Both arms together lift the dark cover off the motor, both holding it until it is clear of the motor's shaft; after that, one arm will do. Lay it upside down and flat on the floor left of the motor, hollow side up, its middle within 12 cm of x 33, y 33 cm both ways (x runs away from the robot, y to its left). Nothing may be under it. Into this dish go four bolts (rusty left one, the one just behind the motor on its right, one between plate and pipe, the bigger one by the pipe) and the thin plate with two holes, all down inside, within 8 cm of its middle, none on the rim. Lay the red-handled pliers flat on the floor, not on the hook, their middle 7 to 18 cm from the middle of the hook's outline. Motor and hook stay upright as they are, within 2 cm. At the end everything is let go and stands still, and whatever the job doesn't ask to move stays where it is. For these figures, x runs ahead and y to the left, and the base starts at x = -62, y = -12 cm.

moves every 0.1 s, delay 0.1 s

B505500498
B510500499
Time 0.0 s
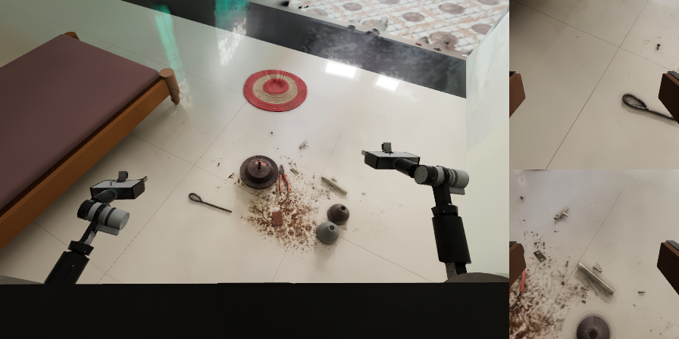C557 R616694395500566575600501500074e621659255 L380710375498568573600501501074e376661235 E500558

B515500499
B518500499
B519500500
B520500500
B520500500
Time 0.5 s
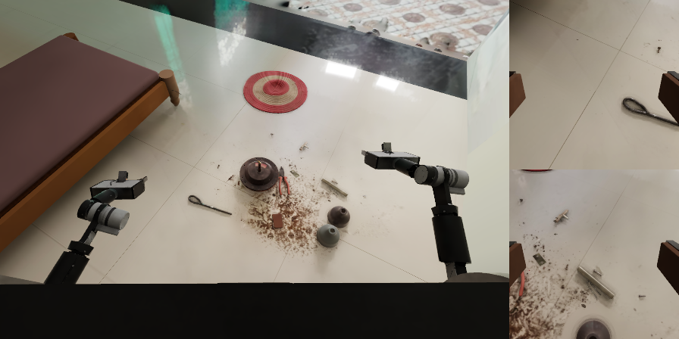C558 R617696394500566575600501499074e622661255 L381712375498568573600501501074e377663235 E500558

B520500500
B520500500
B520500500
B520501500
B520501500
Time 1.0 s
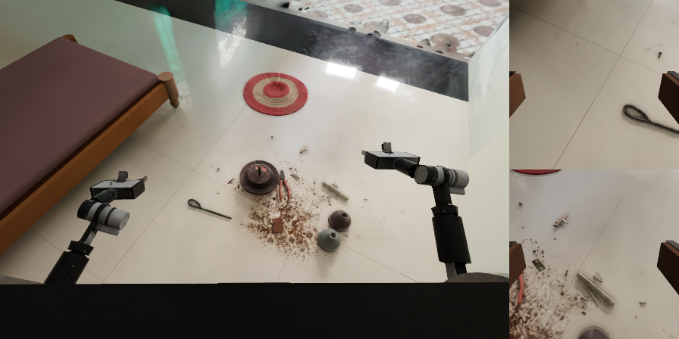C557 R620691396500566575600501499074e625656256 L384707377498568573600501501074e380658236 E500558

B520501500
B520501500
B520501500
B520501500
B520501500
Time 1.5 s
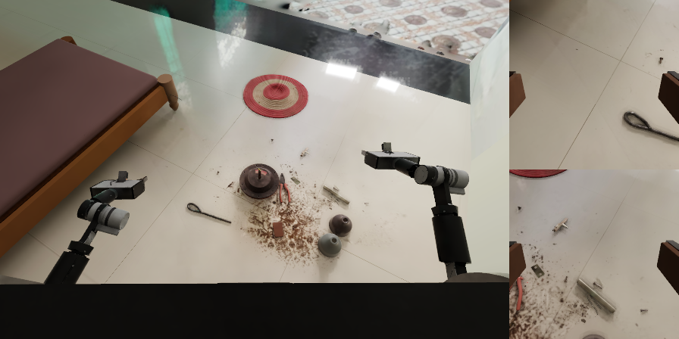C557 R615695396500566575600501500074e621659256 L380711376498568573600501501074e376662235 E500558

B520501500
B520501499
B520501500
B520501500
B520501500
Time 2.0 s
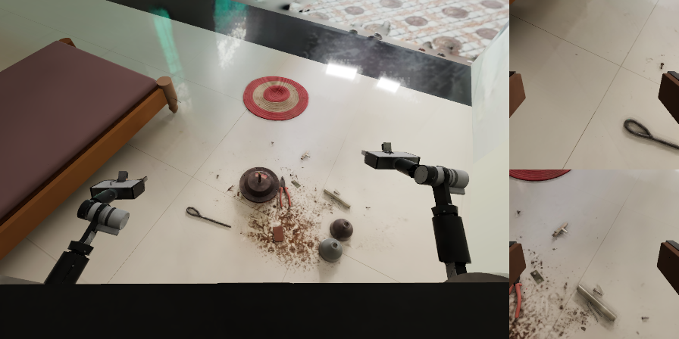C557 R616693396500566575600501499074e622658257 L381709377498568573600501501074e377660236 E500558

B520501500
B520501500
B520501500
B520501499
B520501499
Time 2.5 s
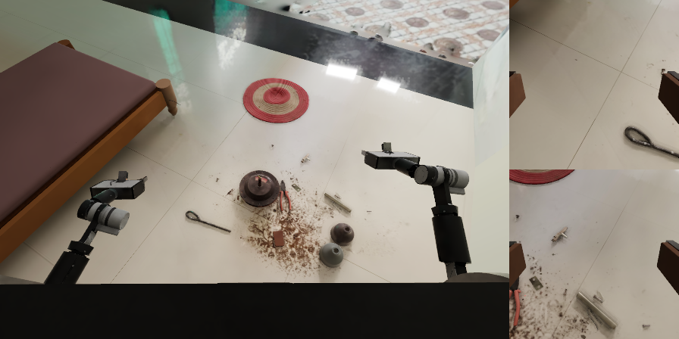C558 R616695392500566575600501499074e620659252 L381711375499568573600501501074e375662234 E500558

B520501500
B520501500
B520501500
B520501500
B520502500
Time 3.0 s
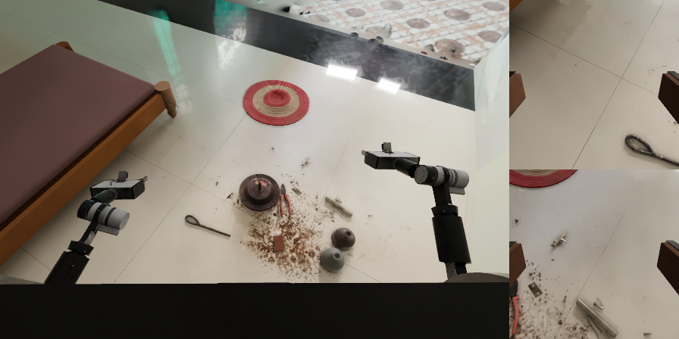C557 R618692397500566575600501499074e623657257 L383708378498568573600501501074e378659237 E500558

B520502499
B520502500
B520501500
B520501499
B520501500
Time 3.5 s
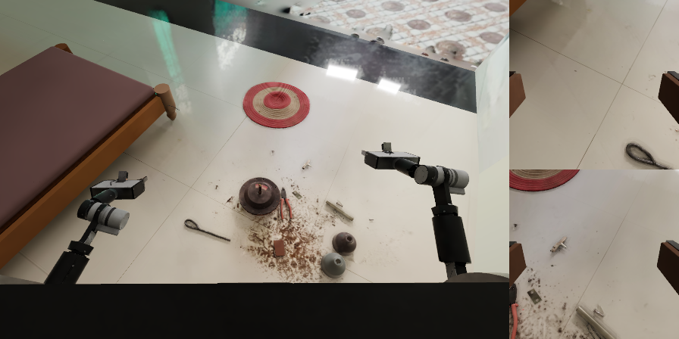C557 R616689393499566575600501500074e622654253 L380705372498568573600501502074e377656231 E500558

B520501500
B520501499
B520501500
B520501500
B520501500
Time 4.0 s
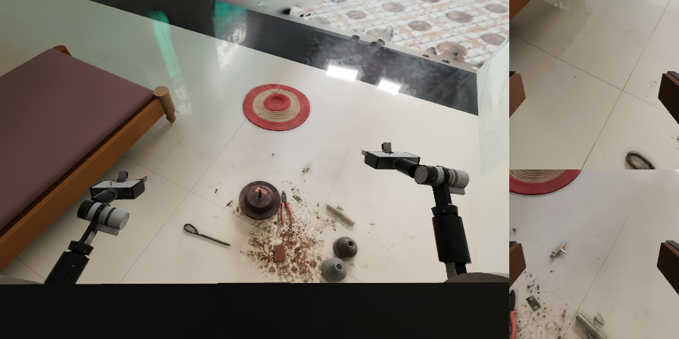C557 R617691395499566575600501500074e624656256 L382708373497568573600501502074e379659233 E500558

B520501499
B520501499
B520501500
B520501500
B520501499
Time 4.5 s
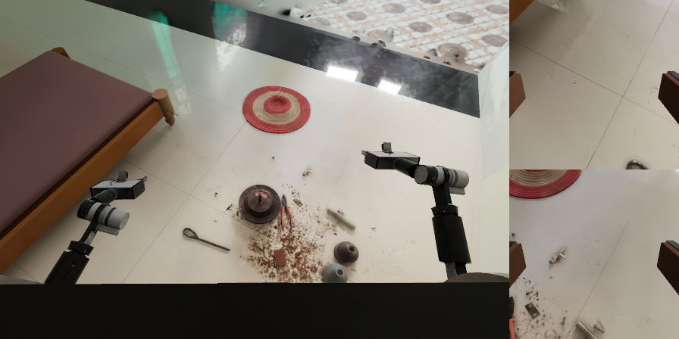C558 R618695396499566575600501501074e625660256 L383711373497568573600501503074e381662232 E500558

B520502500
B520502500
B520502500
B520501500
B520501499
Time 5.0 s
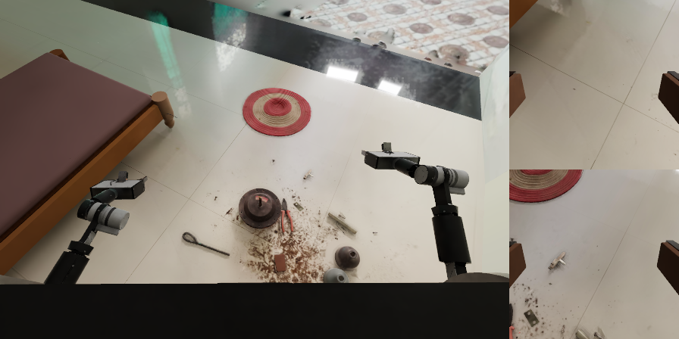C557 R618693397499566575600501500074e624657257 L383709377498568573600501502074e380660236 E500558

B520501499
B520501500
B520501500
B520501500
B520501500
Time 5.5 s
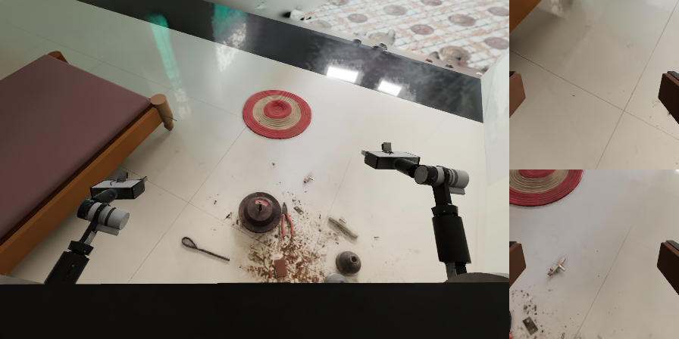C558 R622696395499566575600501500074e628660255 L387712374498568573600501502074e383663233 E500558

B520501499
B520501499
B520501500
B520501500
B520501500
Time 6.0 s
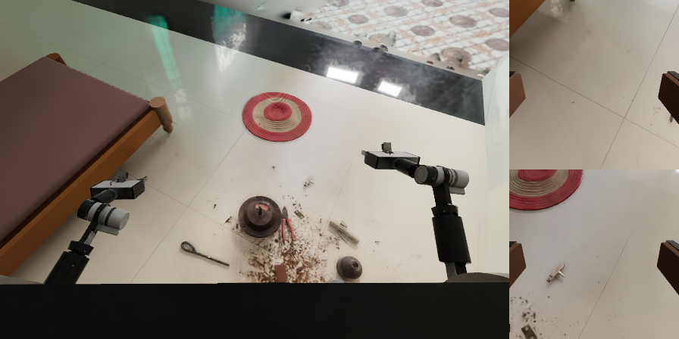C557 R615688394500566575600501499074e620653255 L380704377499568573600501501074e375655236 E500558

B520501500
B520501500
B520502499
B520502499
B520502500
